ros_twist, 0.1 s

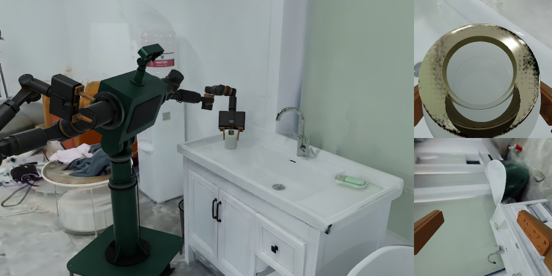R 261 -503 452, 96 0 -28, -28 2 -96, 72. L 471 334 101, 21 -67 -71, -95 -31 1, 65. Base. Camera 1128 -1531 819, -37 86 -34, 92 39 0

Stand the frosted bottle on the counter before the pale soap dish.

right_twist: {linear: {x: 0.000, y: 0.000, z: 0.000}, angular: {x: 0.00, y: 0.00, z: 0.00}}
right_gripper: {position: 0.072}
left_twist: {linear: {x: 0.000, y: 0.000, z: 0.000}, angular: {x: 0.00, y: 0.00, z: 0.00}}
left_gripper: {position: 0.059}
cmd_vel: {linear: {x: 0.038, y: -0.034}, angular: {z: -0.02}}
